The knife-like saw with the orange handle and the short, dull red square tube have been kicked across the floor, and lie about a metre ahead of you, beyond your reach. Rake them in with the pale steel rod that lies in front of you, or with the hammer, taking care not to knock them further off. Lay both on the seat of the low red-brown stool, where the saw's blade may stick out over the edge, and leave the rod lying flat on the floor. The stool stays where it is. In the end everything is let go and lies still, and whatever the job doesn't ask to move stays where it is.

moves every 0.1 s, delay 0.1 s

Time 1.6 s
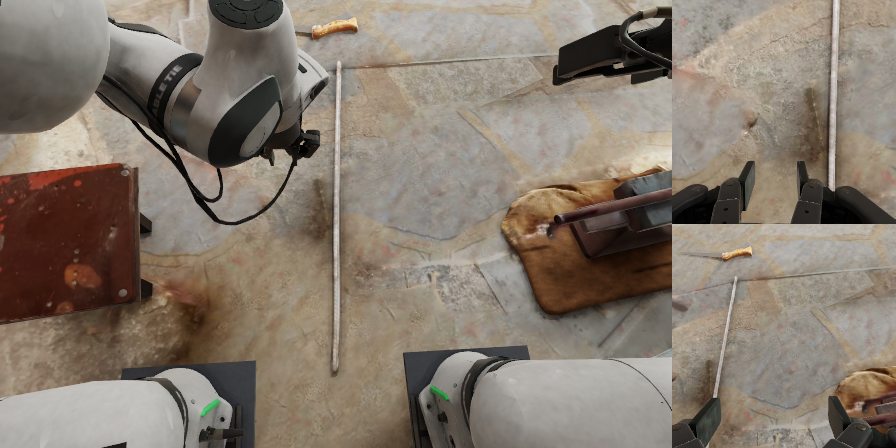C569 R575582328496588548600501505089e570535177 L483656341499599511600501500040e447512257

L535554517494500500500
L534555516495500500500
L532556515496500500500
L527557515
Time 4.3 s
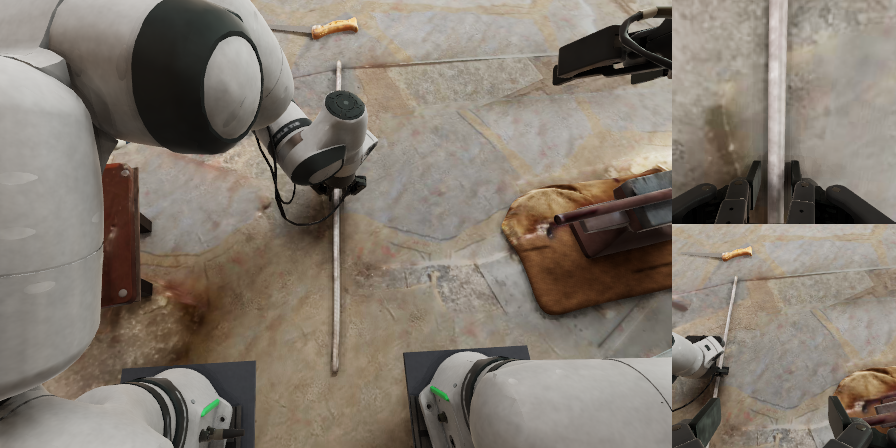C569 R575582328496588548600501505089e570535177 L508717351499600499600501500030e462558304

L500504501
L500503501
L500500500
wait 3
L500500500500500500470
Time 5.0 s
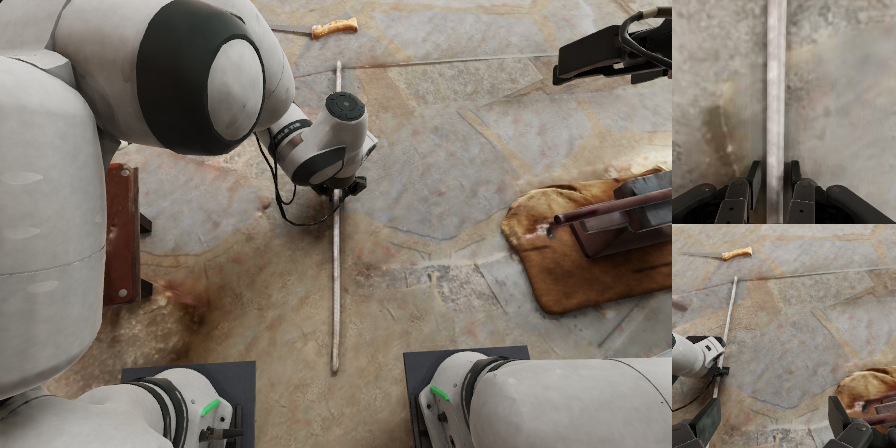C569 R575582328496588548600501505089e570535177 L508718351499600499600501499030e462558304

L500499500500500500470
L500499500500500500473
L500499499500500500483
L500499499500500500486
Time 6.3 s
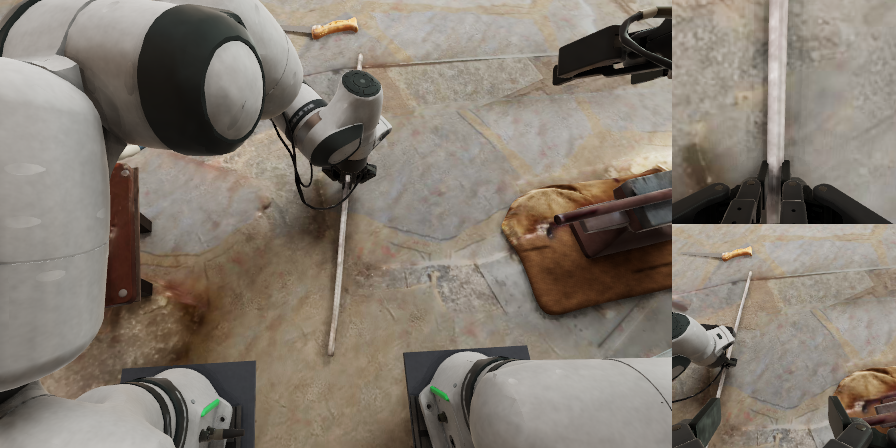C569 R575582328496588548600501505089e570535177 L516715361499600497599500489014e462563306

L520496549499509500490
L520496546499507500490
L521497542499503497490
L522496540499500494490
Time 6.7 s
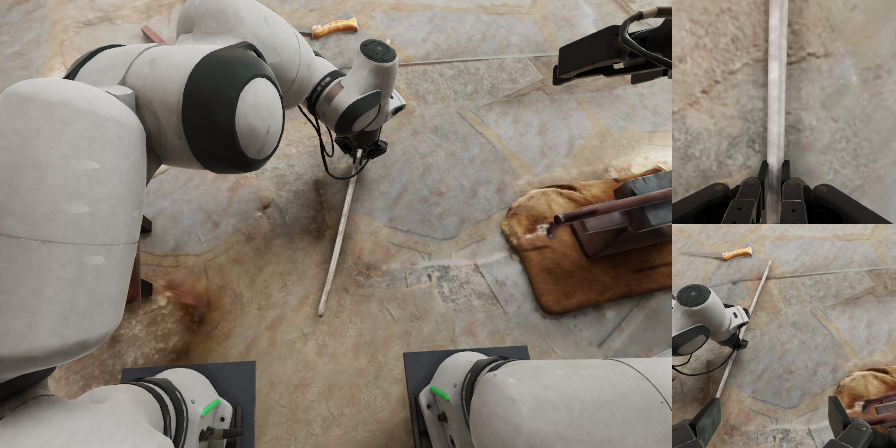C569 R575582328496588548600501505089e570535177 L523715380499600497597500478014e464577308

L524496535497494488490
L525495533496491484490
L528494530497485479490
L530492529498481477490
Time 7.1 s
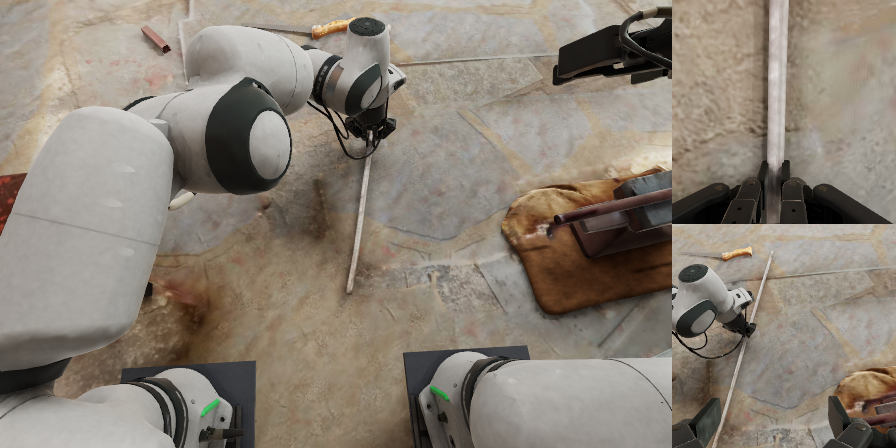C569 R575582328496588548600501505089e570535177 L533716393518598494598482489014e464593308

L524491527499479479490
L515492527501480484490
L504492526502481489490
L498492525501483493490
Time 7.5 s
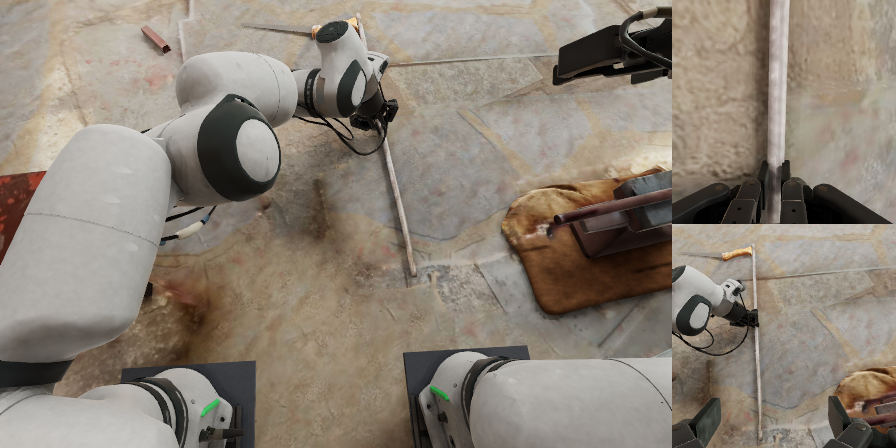C569 R575582328496588548600501505089e570535177 L540715404543590504589457517014e461602308

L489493523500483496490
L485493525501483497490
L483494524501484498490
L482495522501485499490
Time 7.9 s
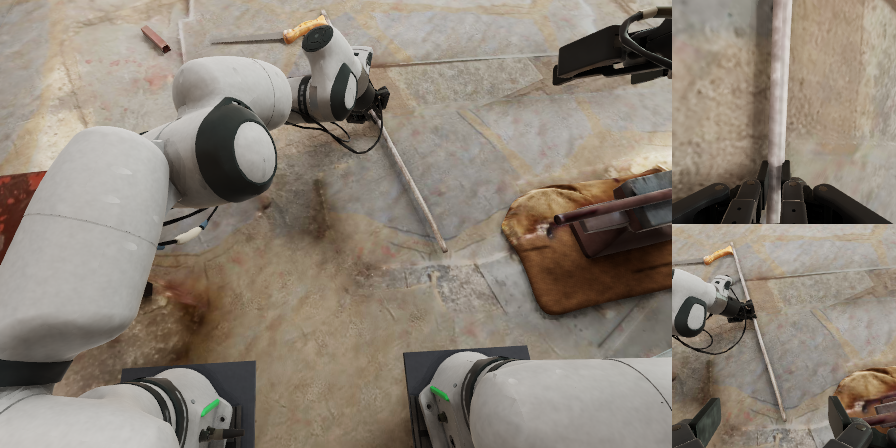C569 R575582328496588548600501505089e570535177 L536715413545588516580452537014e460603309

L479493523501484499490
L478493523501483498490
L476494521501484499490e503495500
L476494520500484499490e504495500
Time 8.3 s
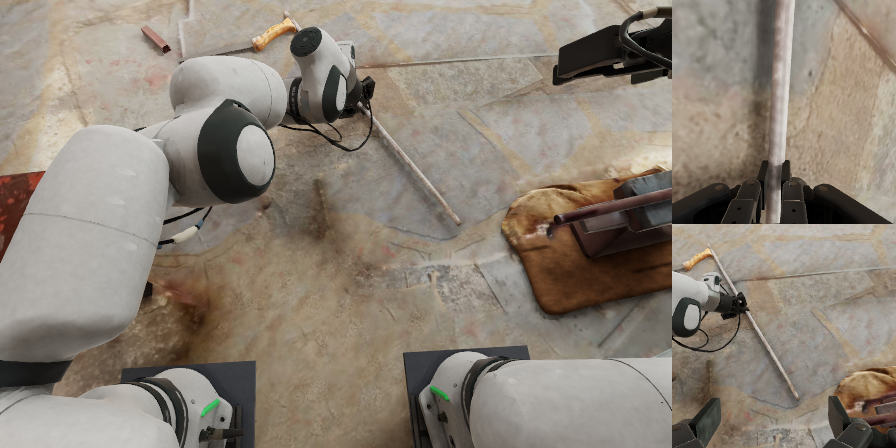C569 R575582328496588548600501505089e570535177 L526715421541587527569451554014e459603309

L477493519500484499490
L476493518501484499490
L472495515501484500490
L472495511501484500490
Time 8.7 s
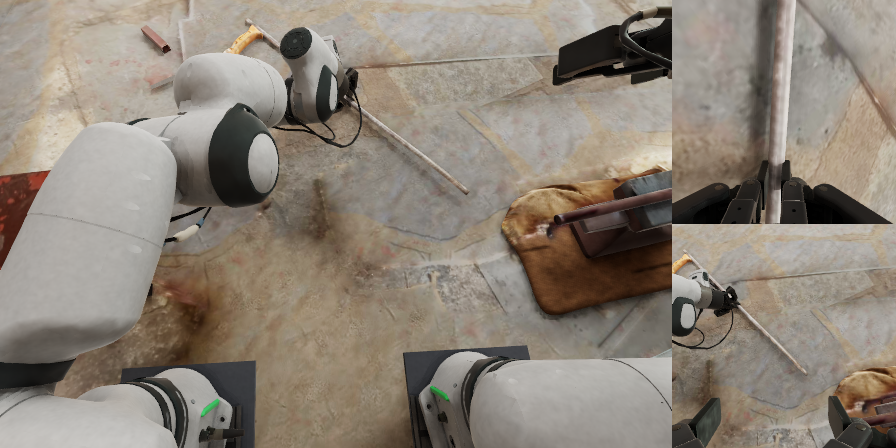C569 R575582328496588548600501505089e570535177 L515715427534587536554451568014e459601309

L476494503501485499490
L475493498501486499490
L475495486499488501490
L476494478497488502490
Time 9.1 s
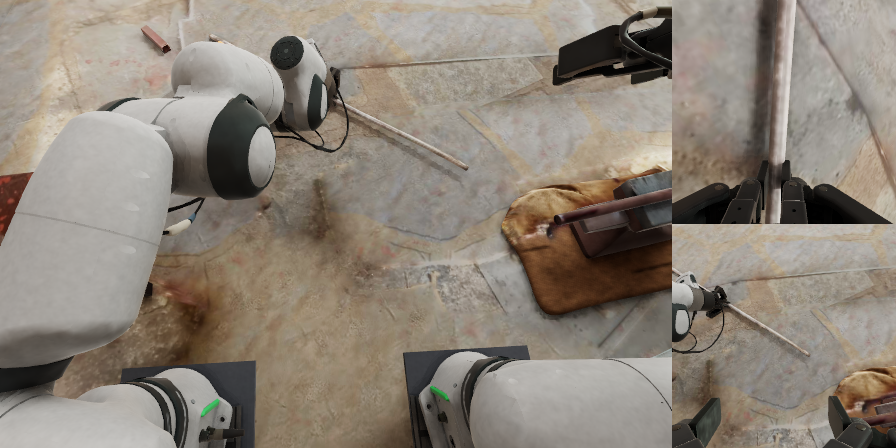C569 R575582328496588548600501505089e570535177 L504715427526587542539451578015e459594310

L482495467489492505490
L485496461482495508490
L490495468481499508490
L495495479486501506490
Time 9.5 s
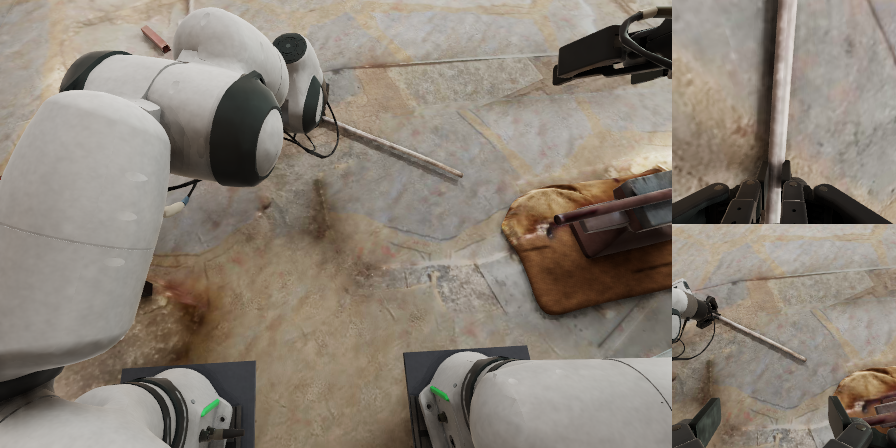C569 R575582328496588548600501505089e570535177 L497715412514596526536471589014e463581309

L498498492494501502490
L498498500
L500496504
L501496502
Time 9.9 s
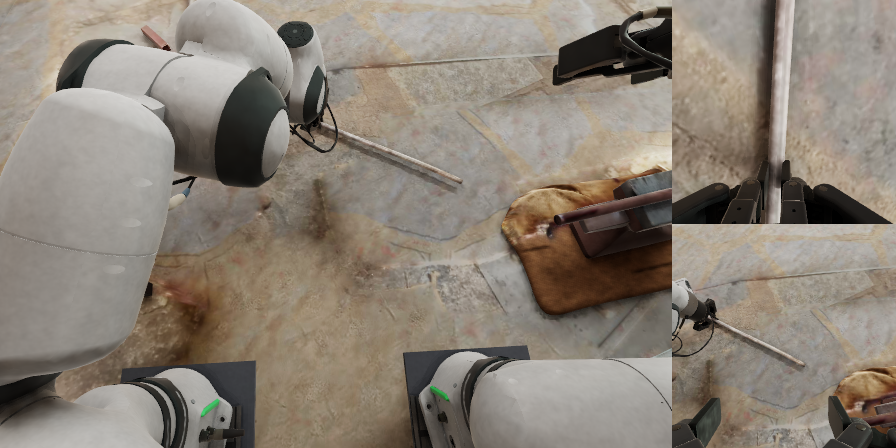C569 R575582328496588548600501505089e570535177 L495715407510598518538480590014e464578308

L502496502
L502496502
L502496502
L501496502
L501496502
L500497501
L500498501
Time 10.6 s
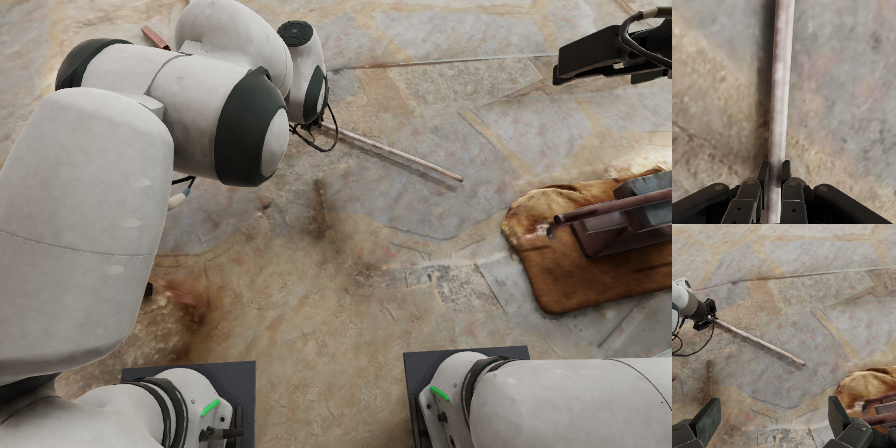C569 R575582328496588548600501505089e570535177 L496715408511598518538479590014e464578308

L500498501
L500498500
L500498500
L498498503501503499490
L496497505502506499490
L489497512504509498490
L484498516505512497490
L474498523507514495490
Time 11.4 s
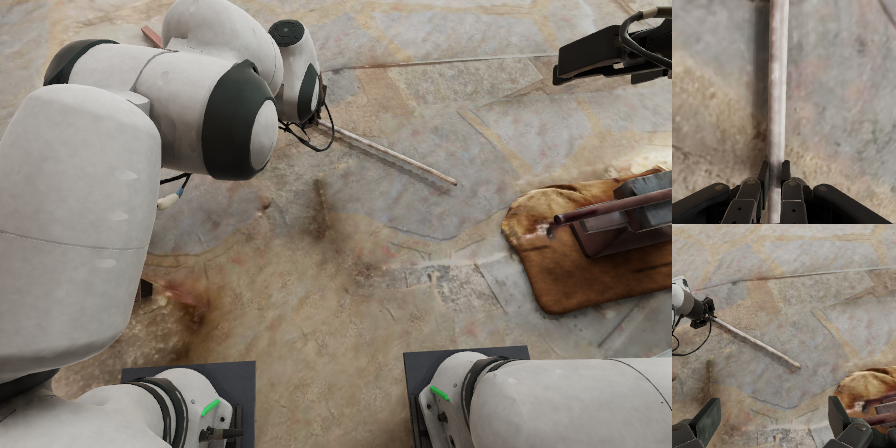C569 R575582328496588548600501505089e570535177 L493714410514597520546476585014e459579309

L466497527507514494490
L457496530508511493490
L454496530507508493490
L453498529507505494490
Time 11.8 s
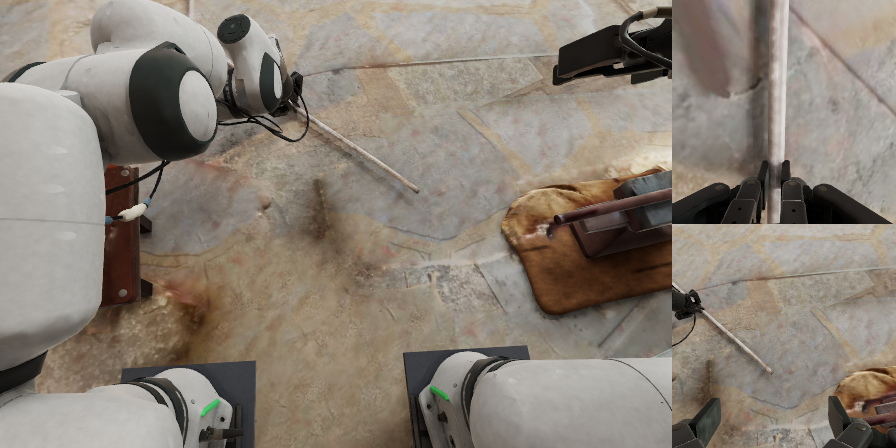C569 R575582328496588548600501505089e570535177 L476714421525593526558464573014e442584312

L452498527506503494490
L456497522504499496490
L458496517503497497490
L464497511502493499490
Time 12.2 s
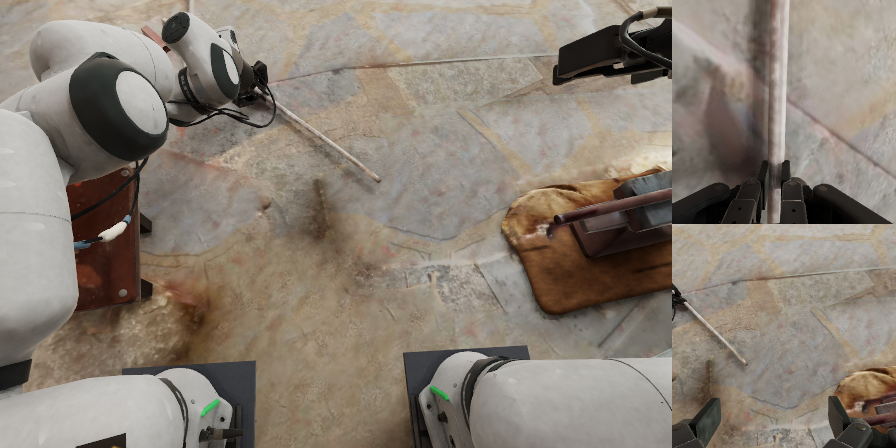C569 R575582328496588548600501505089e570535177 L454714430531589532556455570014e428592311

L468498508502491498490
L469498506502488499490
L469497506502487499490
L473497507501485499490
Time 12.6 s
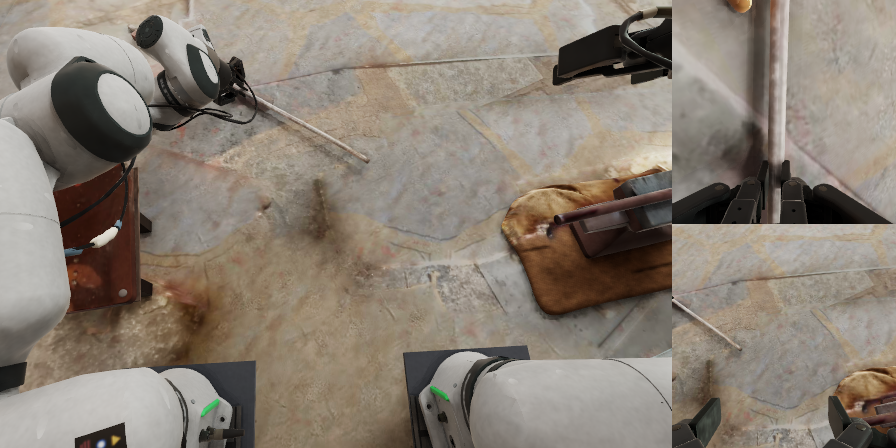C569 R575582328496588548600501505089e570535177 L439714433528588539544453576014e423593310

L476497507502485499490
L485498506502483500490
L493499504501482501490e520496504
L503500500500481501490
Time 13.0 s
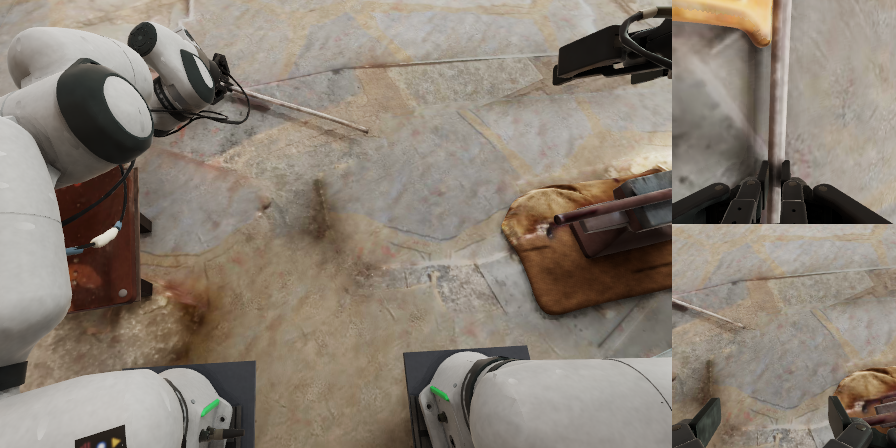C569 R575582328496588548600501505089e570535177 L431713435518587546524450583014e425593311

L508501498500481500490
L511502495499482500490
L511502492498482500490
L513502492494482500490
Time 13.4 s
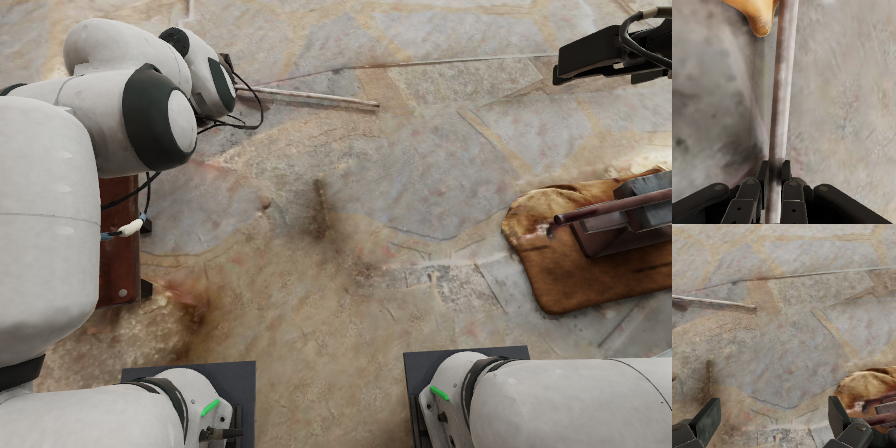C569 R575582328496588548600501505089e570535177 L435713435505587550502450587015e438591312

L514502493492482500490
L515503493488483499490
L515503494486484498490
L512504491485487498490
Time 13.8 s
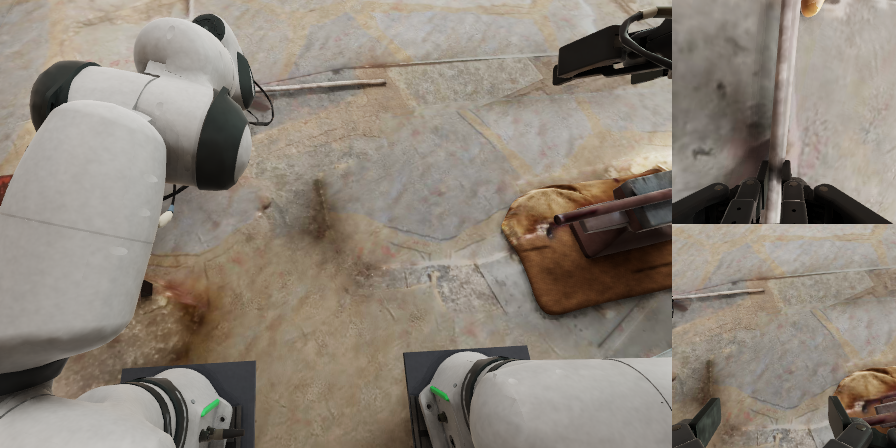C569 R575582328496588548600501505089e570535177 L442713432496593537478463590015e452590312

L510504487485490497490
L506505486486494496490
L504505487487497496490
L503505493492501498490
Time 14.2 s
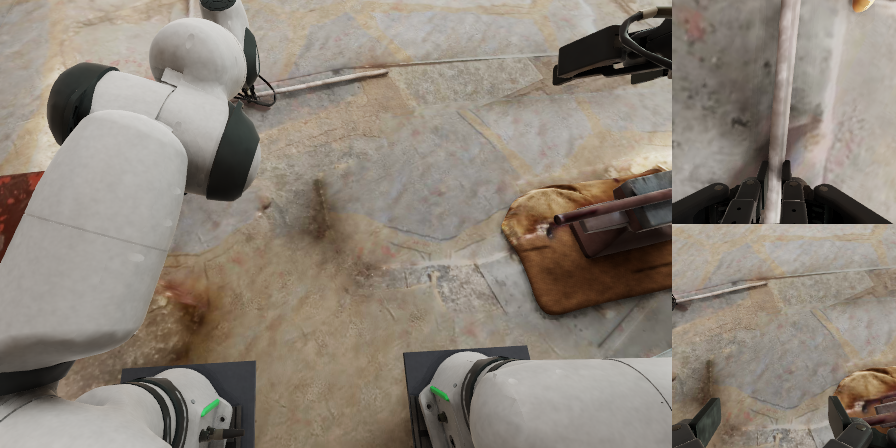C569 R575582328496588548600501505089e570535177 L446713427497599517465483592015e454593311

L503505496497503500490
L507505496499507500490
L510505494499509500490
L513506493499510499490
